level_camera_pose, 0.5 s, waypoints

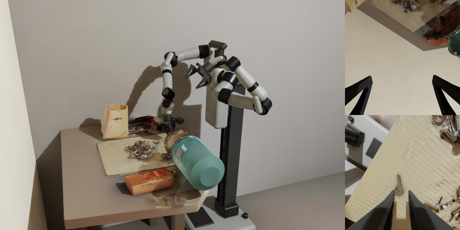R -12 752 1707, 17 98 -12, -59 0 -81, 21. L 104 387 1574, -75 61 -26, 59 44 -68, 89. Camera 806, 0 34 94, 100 0 0
R497688677517598488441500419021 L526597644425561474559544432089

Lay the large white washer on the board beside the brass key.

R497687677517598487441500419021 L526597644425561474559544432087
